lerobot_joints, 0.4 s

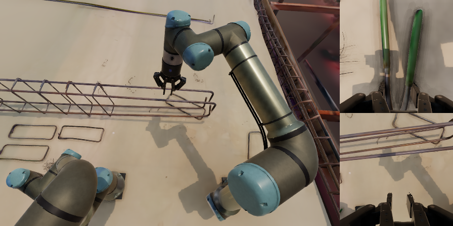R joints 119 -85 68 -70 -81 -144, 349 43 433, -12 10 -99, -12 -99 -8, 28. L joints 155 -106 155 -140 -89 -74, -23 626 18, -1 2 -100, -64 -77 -1, 47. Camera -108 21 1030, 50 1 -86, 4 -100 1
{"right_j1.pos": 118.9, "right_j2.pos": -85.0, "right_j3.pos": 67.6, "right_j4.pos": -69.6, "right_j5.pos": -81.4, "right_j6.pos": -143.8, "right_grip.pos": 32, "left_j1.pos": 155.0, "left_j2.pos": -106.3, "left_j3.pos": 155.1, "left_j4.pos": -140.1, "left_j5.pos": -89.4, "left_j6.pos": -74.4, "left_grip.pos": 54}

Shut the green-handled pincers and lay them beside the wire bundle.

{"right_j1.pos": 118.9, "right_j2.pos": -85.0, "right_j3.pos": 67.6, "right_j4.pos": -69.6, "right_j5.pos": -81.4, "right_j6.pos": -143.8, "right_grip.pos": 32, "left_j1.pos": 154.9, "left_j2.pos": -106.5, "left_j3.pos": 155.1, "left_j4.pos": -140.0, "left_j5.pos": -89.4, "left_j6.pos": -74.5, "left_grip.pos": 71}
